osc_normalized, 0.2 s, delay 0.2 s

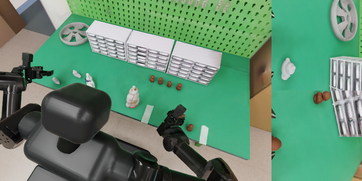R 429 -328 91, 74 -30 -61, -38 -92 -1, 53. L 354 591 187, 77 1 -64, 2 -100 1, 81. Camera -16 -218 1040, 46 20 -87, 39 -92 0

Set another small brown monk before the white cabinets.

[-0.004, 0.001, -0.006, 0.000, 0.000, 0.000, -0.01, 0.000, 0.000, 0.000, 0.000, 0.000, 0.000, -0.52]
